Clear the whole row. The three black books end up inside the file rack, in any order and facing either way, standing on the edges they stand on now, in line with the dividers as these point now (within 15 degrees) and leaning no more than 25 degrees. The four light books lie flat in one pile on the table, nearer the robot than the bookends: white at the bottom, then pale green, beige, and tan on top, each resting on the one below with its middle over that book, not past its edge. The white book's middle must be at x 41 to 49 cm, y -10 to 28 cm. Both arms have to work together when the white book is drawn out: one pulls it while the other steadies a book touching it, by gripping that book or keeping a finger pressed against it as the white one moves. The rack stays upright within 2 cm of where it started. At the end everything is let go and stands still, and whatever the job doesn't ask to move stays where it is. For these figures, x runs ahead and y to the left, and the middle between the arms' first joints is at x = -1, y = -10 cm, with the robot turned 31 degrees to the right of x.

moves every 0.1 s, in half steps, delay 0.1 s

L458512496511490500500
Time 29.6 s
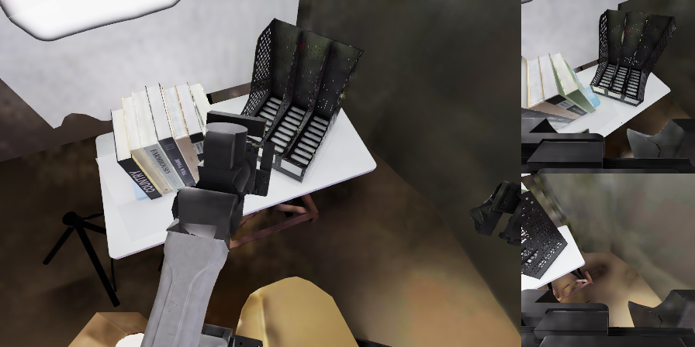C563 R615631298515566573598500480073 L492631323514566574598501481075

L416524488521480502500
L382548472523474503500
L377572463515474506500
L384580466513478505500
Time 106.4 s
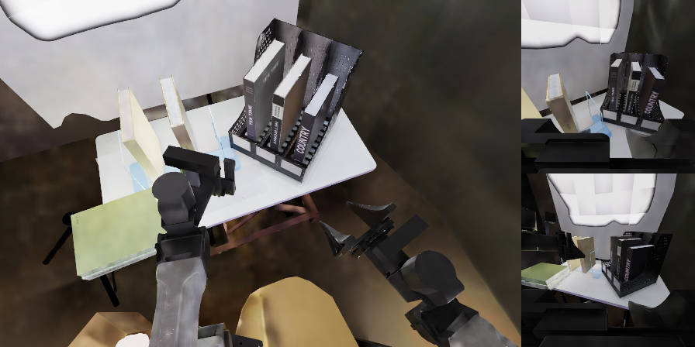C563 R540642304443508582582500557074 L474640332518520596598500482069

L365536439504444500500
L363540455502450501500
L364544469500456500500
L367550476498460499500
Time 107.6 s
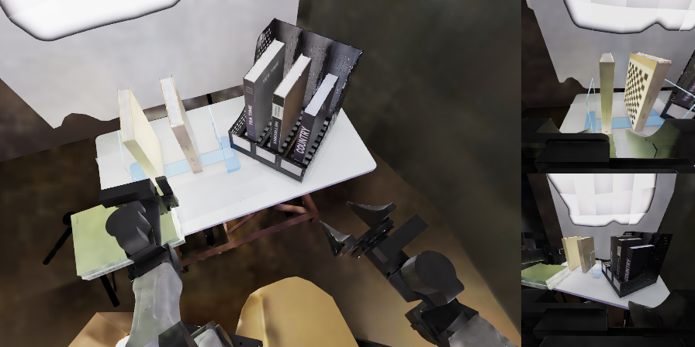C563 R540642304443508582582500557074 L434654328474520595596500526069

L493480506505498504500
L493478506505498504500
L494482504
L497486503
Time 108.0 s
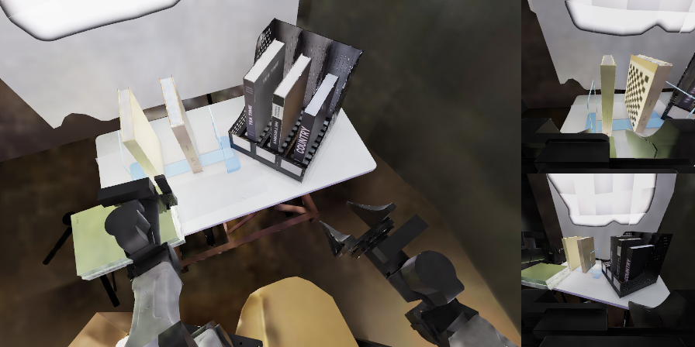C563 R540642304443508582582500557074 L433653329473518595596500527069

L497492501
L500494500
L500496500
L500496500
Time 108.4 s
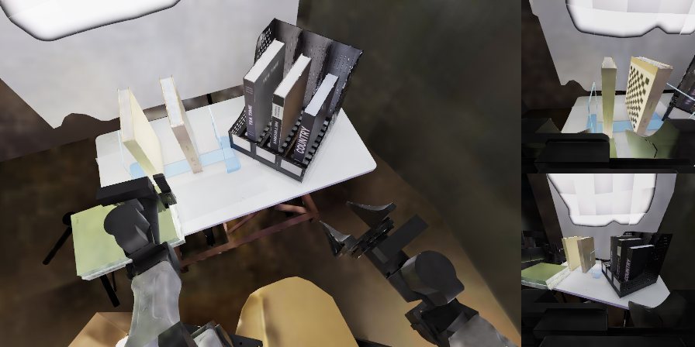C563 R540642304443508582582500557074 L433652329473518595596501528069

L500496500
L500496500
L500496500
L500496500
L500496500
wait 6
L493504521
L486506544
L485514557
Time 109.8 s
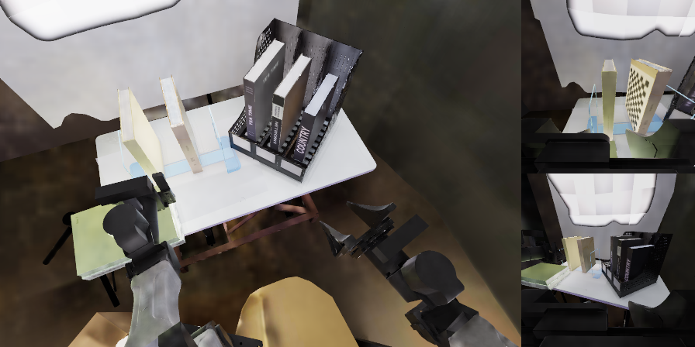C563 R540642304443508582582500557074 L431649332473514595596502527069

L487530555493500495500
L489532547493500495500
L488526543495498496500
L492524529495498496500
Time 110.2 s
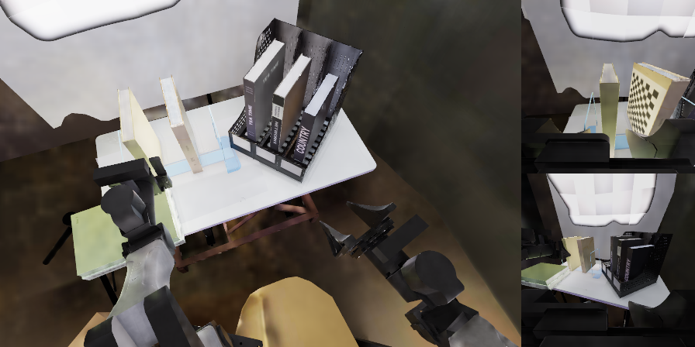C563 R540642304443508582582500557074 L429650340473514595596502527069

L495526526493498495500
L499528523493498495500
L501528524493500495500
L503532514493500495500
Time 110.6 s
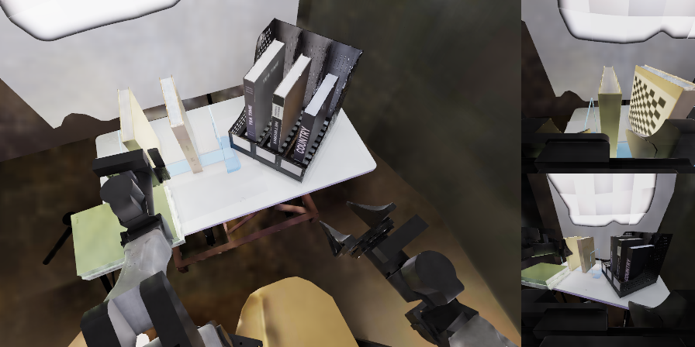C563 R540642304443508582582500557074 L428649344473513595596502527069

L501532507493498495500
L503532503492498494500
L503532503493500495500
L502532501494500493500
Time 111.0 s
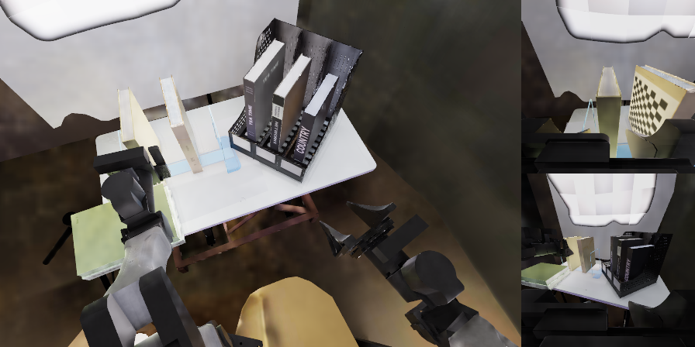C563 R540642304443508582582500557074 L428649345473513595596503527069

L504532502492500492500
L504526502493500495460
L503516499497500497460
L503510499499500497460
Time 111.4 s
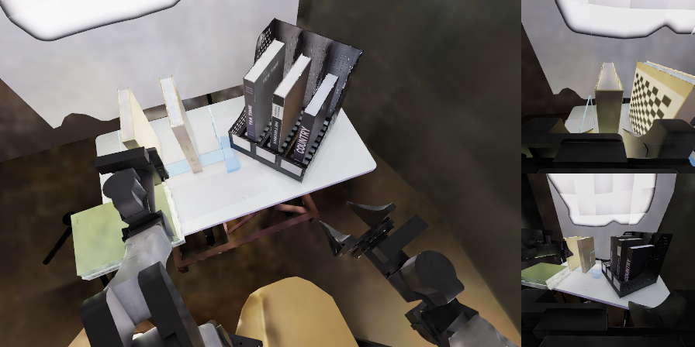C563 R540642304443508582582500557074 L428652345473516595596501527033

L501508498499500497467
L503508499499500497476
L503508499499500497477
L503508499499500497477
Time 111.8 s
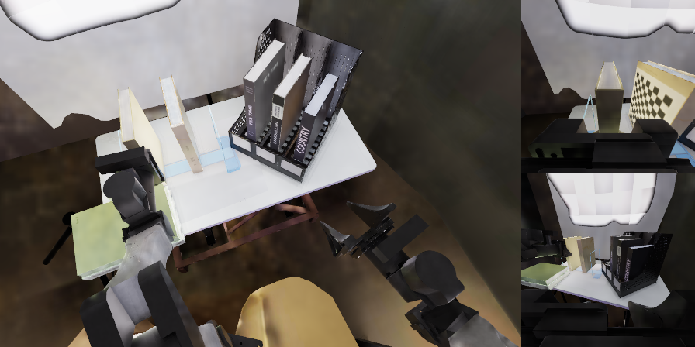C563 R540642304443508582582500557074 L428652345472516595596501528024

L503508499
L503496499
L503484499
L503482499
L503484497
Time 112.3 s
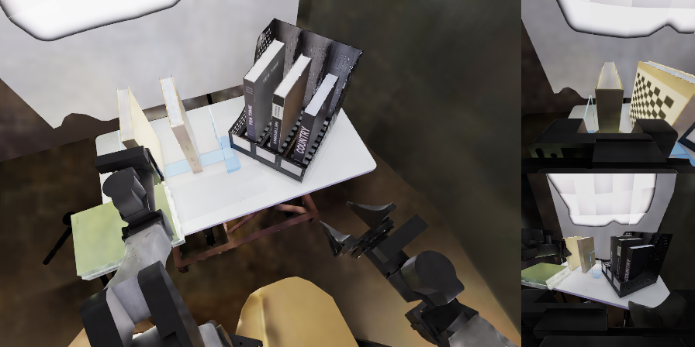C563 R540642304443508582582500557074 L427652346472517594596500528024

L503486497
L503486497
L503486497
L503486497
L503486497
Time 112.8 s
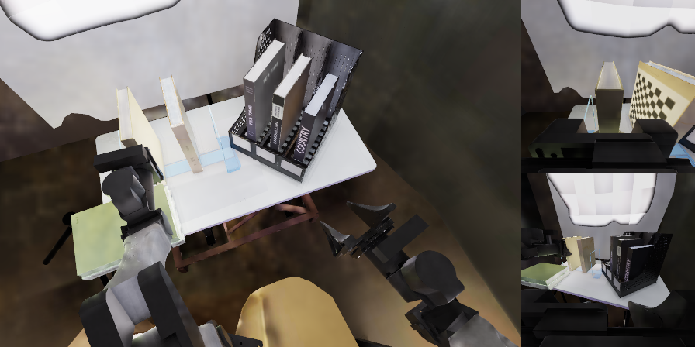C563 R540642304443508582582500557074 L427651345472518594596500528024

L503486497
L503488499
L502488501
L502490501
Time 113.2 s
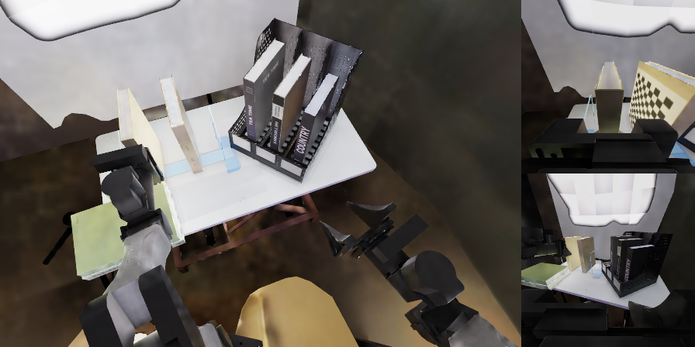C563 R540642304443508582582500557074 L428651345472518594596500528024

L502490501
L502490501
L500492500
L500492500
L498494499
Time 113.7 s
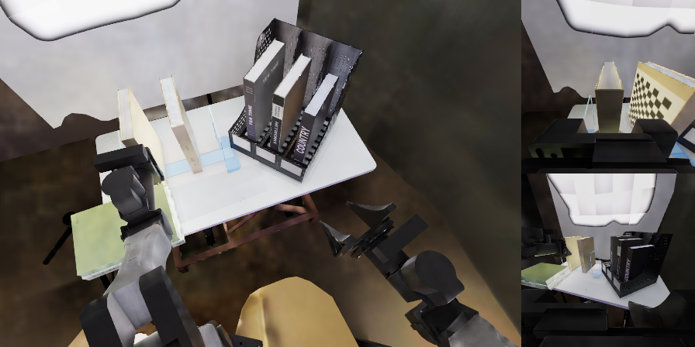C563 R540642304443508582582500557074 L428651345472518594596500528024

L498494499
hold
hold
hold
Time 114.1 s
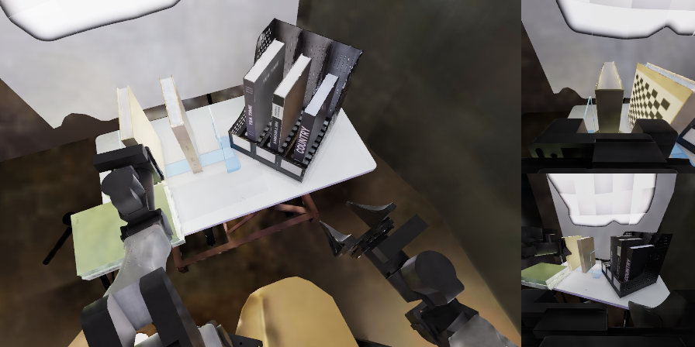C563 R540642304443508582582500557074 L428650345473518595596500528024

hold
L497462501
L497424501
L495382507
L492352514510500507490
L499366487512500507490
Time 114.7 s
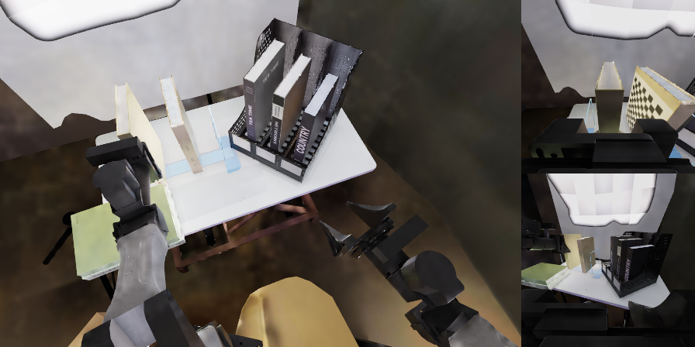C563 R540642304443508582582500557074 L429640344473522594596499528024

L508398456508500506490
L519446423
L519478408
L522508396
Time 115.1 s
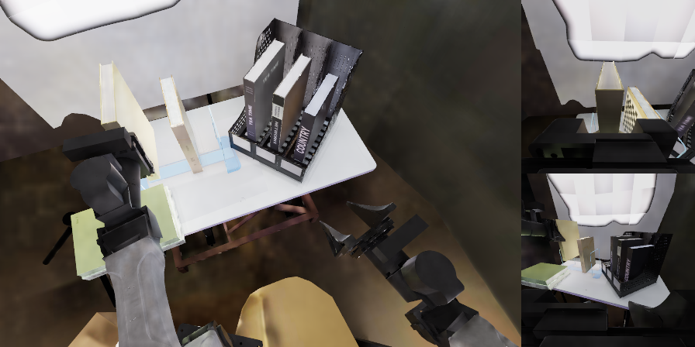C563 R540642304443508582582500557074 L433623334473514595596500527024

L525534393492500499490
L526538396492502499490
L526530398494502500490
L520520402498500490490
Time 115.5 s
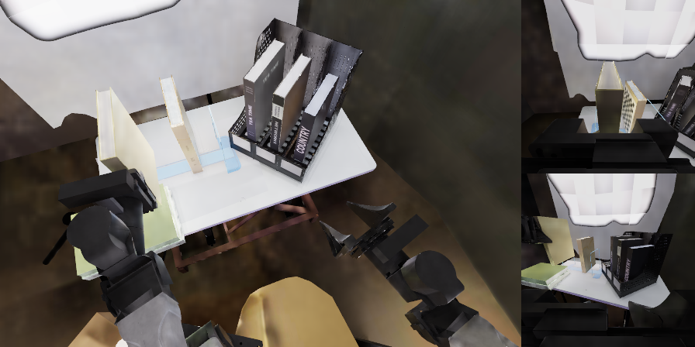C563 R540642304443508582582500557074 L437625315472515595596500529024

L514516406497500481490
L493514434500496463490
L482510464502496449490
L475504483503496436490
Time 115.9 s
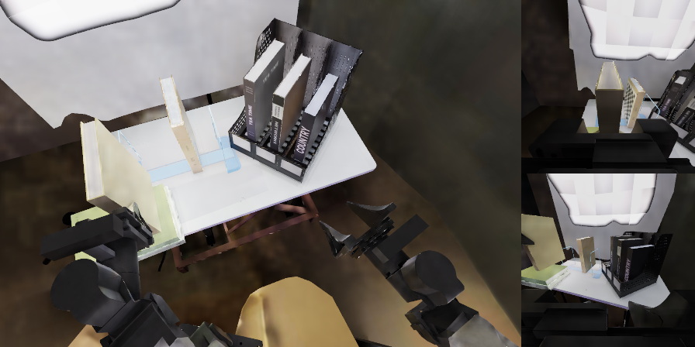C563 R540642304443508582582500557074 L436626300468518593593489534024

L472488488506496433490
L470468489511492437490
L470464489513492438490
L470474489512492436490
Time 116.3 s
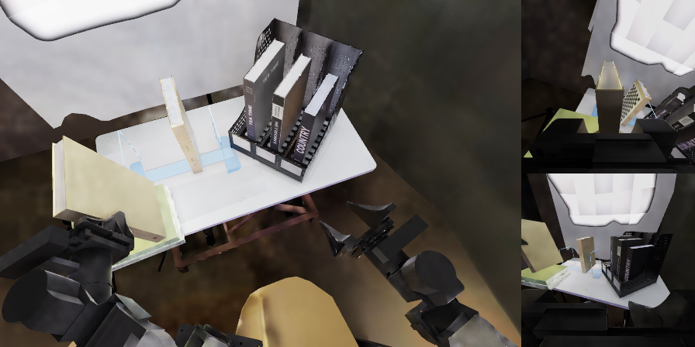C563 R540642304443508582582500557074 L430625297469527591582460540024

L468482489513490434490
L473496493513490434490
L474504495513490434490
L478518500512488431490
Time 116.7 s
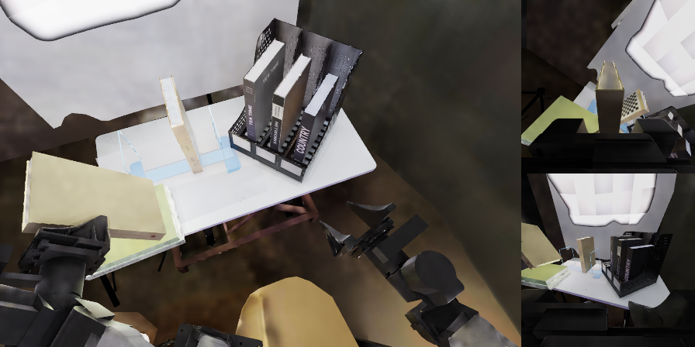C563 R540642304443508582582500557074 L425625294471532590562435543024

L478528500512488431490
L481536503512486431490
L481544503511486429490
L483554504510484426490
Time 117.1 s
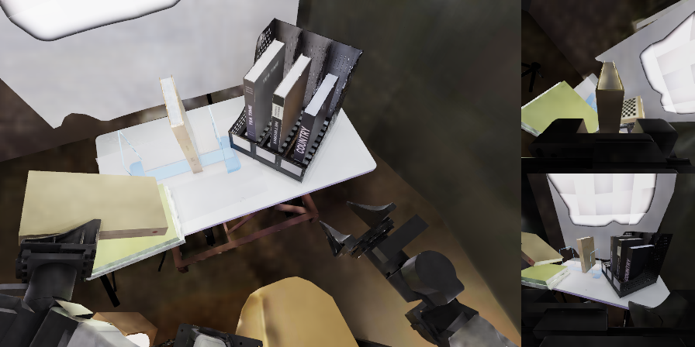C563 R540642304443508582582500557074 L421629294474536590537418543024

L484564502510484424490
L487572501508484423490
L489576500510484420490
L492582503507488436490
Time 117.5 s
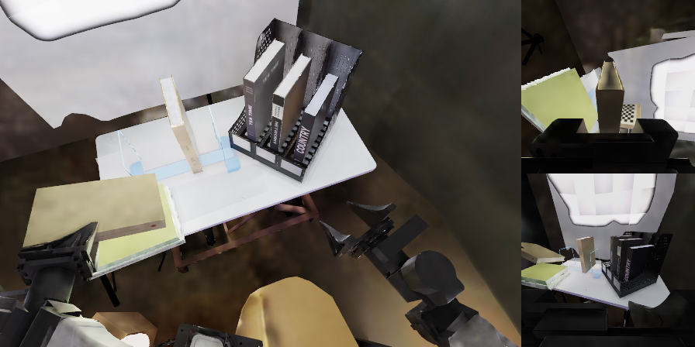C563 R540642304443508582582500557074 L418637294478540589506409542024

L496588505508492451490
L503578503504496465490
L510566502502498470490
L511544500501500477490
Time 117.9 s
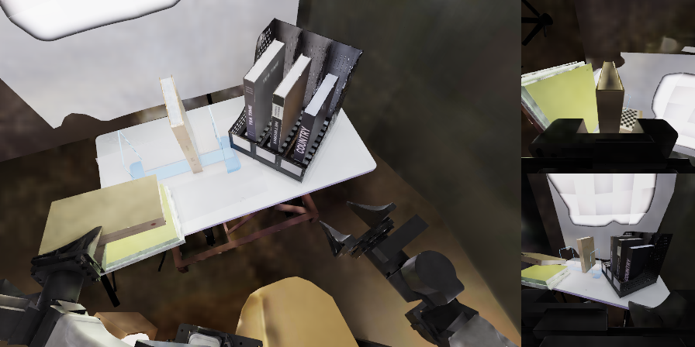C563 R540642304443508582582500557074 L416647295480540589494409540024

L509532499502500479490
L509526499501500481490
L511526500501500481490
L512526498501502481490
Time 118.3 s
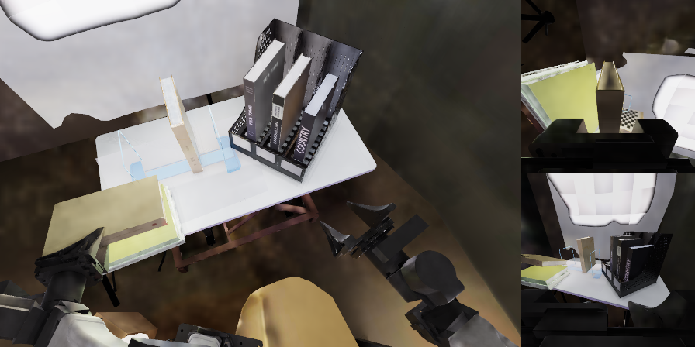C563 R540642304443508582582500557074 L416648295479540589493408539024

L512526498501502481490
L509522499500502485490
L505512498500500489490
L503504499
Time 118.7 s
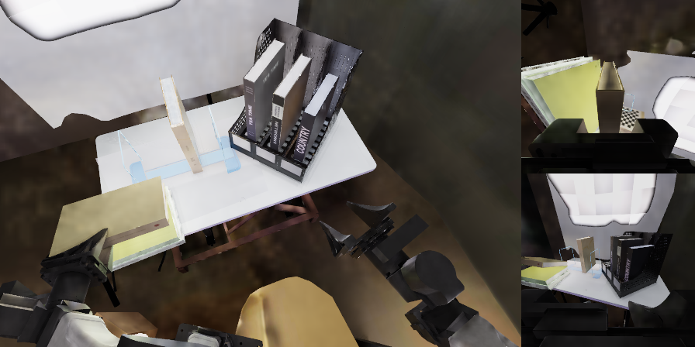C563 R540642304443508582582500557074 L417651295483541590487409539024

hold
hold
hold
hold
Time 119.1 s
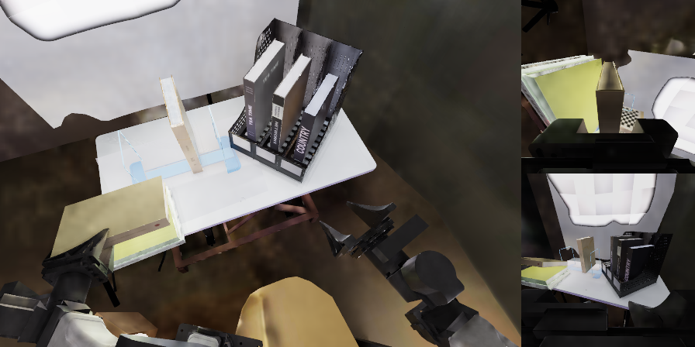C563 R540642304443508582582500557074 L418651295483541590486409539024

hold
L500508500500500500540
L500514500500500500540
L498518499499500502540
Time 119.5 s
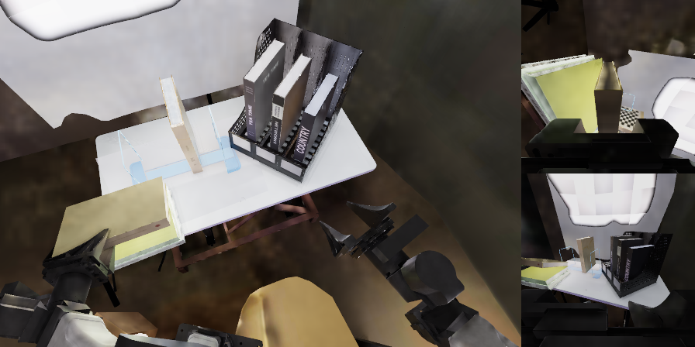C563 R540642304443508582582500557074 L418651295484541590485409538049

L496520498497498501525
L496522498497498503505
L494522500
L494524500
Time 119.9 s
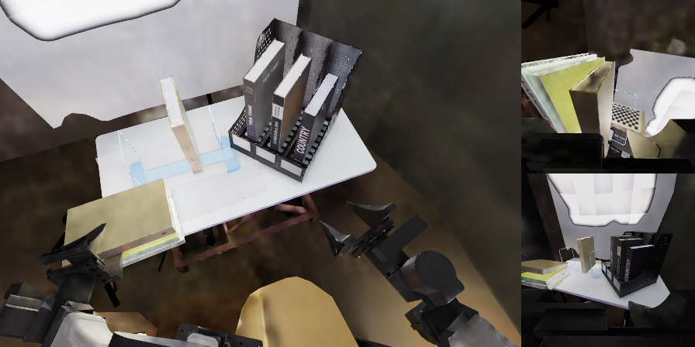C563 R540642304443508582582500557074 L418654295484540590485409538075

L494524500
L505518474
L515514450
L522510431497500507500
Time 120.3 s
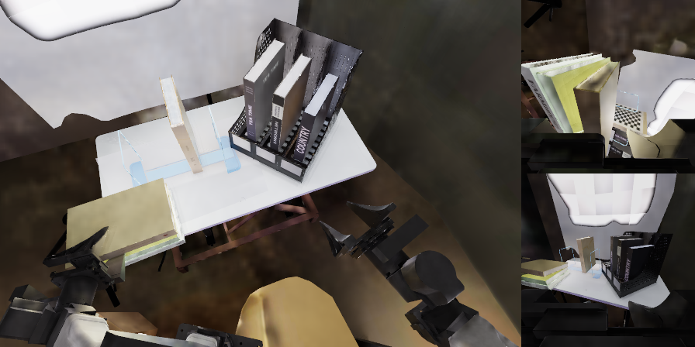C563 R540642304443508582582500557074 L419657292485542589478410539074

L524504428497502516500
L520468441497510538500
L516440452494514556500
L511422479490520576500
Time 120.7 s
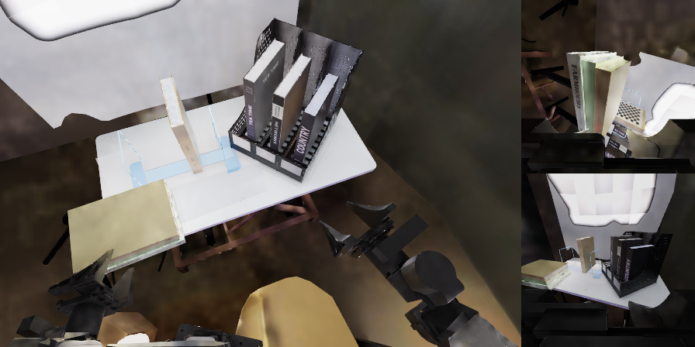C563 R540642304443508582582500557074 L426656281486542590475411538074

L499412497488522590500
L511434515486520590500
L521458526486518581500
L532478531484516574500
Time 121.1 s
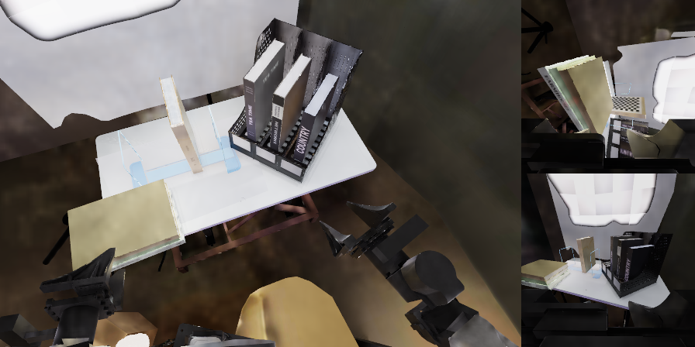C563 R540642304443508582582500557074 L428642282477535591522411539074

L538498529483512562500
L536506533483508560500
L532504537484506563500
L533510551487502562500
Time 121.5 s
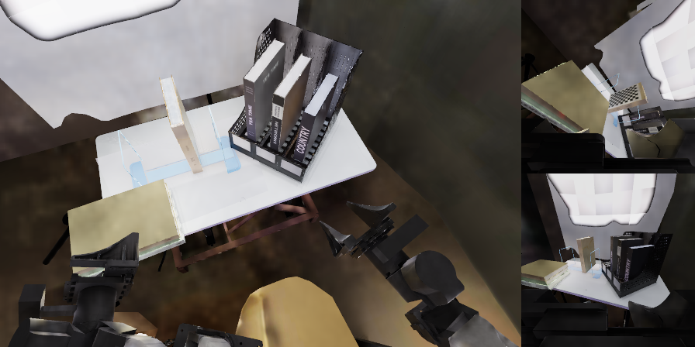C563 R540642304443508582582500557074 L436640288478530593551423538074

L528514562487498562500
L528524579489494558500
L521530589489486556500
L514536595489482556500
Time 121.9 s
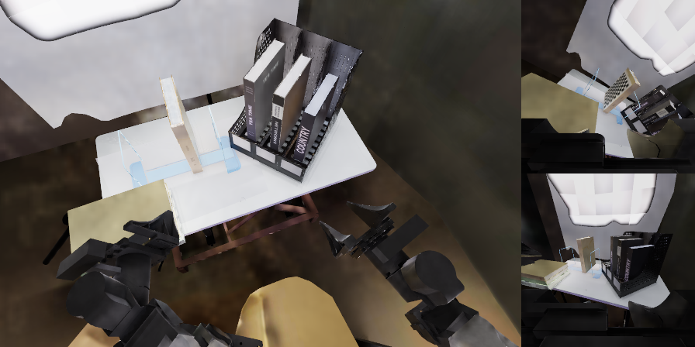C563 R540642304443508582582500557074 L451641305484523596582448526074

L507538596489476556500
L500542598488474560500
L503546597485476561500
L497540590487478562500
